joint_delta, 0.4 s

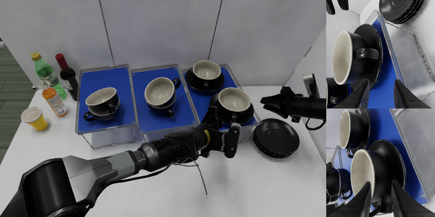R joints -24 101 -71 63 63 -31, 420 -320 220, 57 62 -54, -16 -56 -81, 22. L joints -58 115 -88 48 17 16, 343 -157 197, 59 -57 -58, -63 12 -77, 28. Camera 1 8 732, 61 0 -79, 0 -100 0

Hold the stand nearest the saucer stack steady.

R570581322442491455500 L532461632306327505501
